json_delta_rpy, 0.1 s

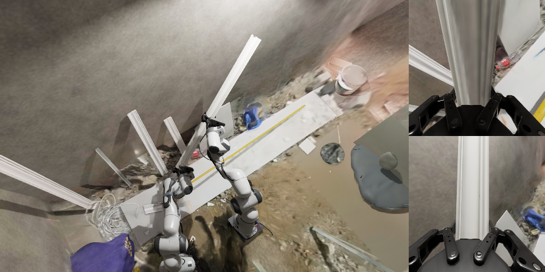R 737 -468 717, 82 -45 -35, -57 -65 -50, 79. L 635 -77 332, 73 -11 -67, -57 -64 -51, 79. Camera 0 -1 2371, 34 -19 -92, -55 -84 -3

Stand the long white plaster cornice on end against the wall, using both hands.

{"right": {"position": {"x": -0.7, "y": -0.4, "z": -0.6}, "grip": 0.43}, "left": {"position": {"x": -0.7, "y": -0.1, "z": 0.0}, "grip": 0.44}}
